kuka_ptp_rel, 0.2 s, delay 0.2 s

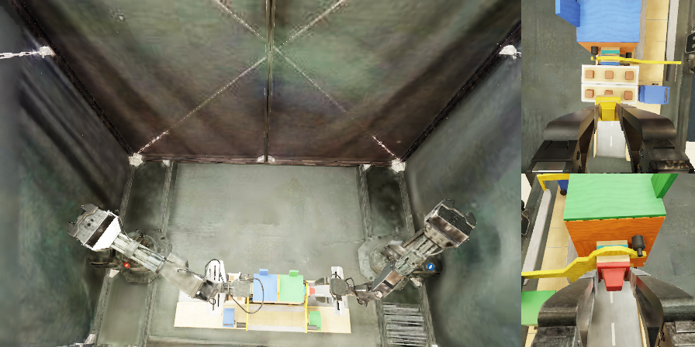R joints 47 -18 66 -101 41 133, -122 -167 114, 1 87 -49, 100 -1 0, 30. L joints -27 -6 16 13 67 -31, -125 121 189, 9 -29 -95, -100 -3 -9, 20. Camera -224 7 1240, 44 1 -90, 3 -100 0

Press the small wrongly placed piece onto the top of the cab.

R: PTP_REL {A1 -0.09, A2 -0.02, A3 -0.14, A4 0.10, A5 -0.09, A6 -0.22}
R: GRIP(0.0)
L: PTP_REL {A1 -0.02, A2 0.35, A3 0.27, A4 -0.01, A5 -0.64, A6 0.27}
L: GRIP(0.0)
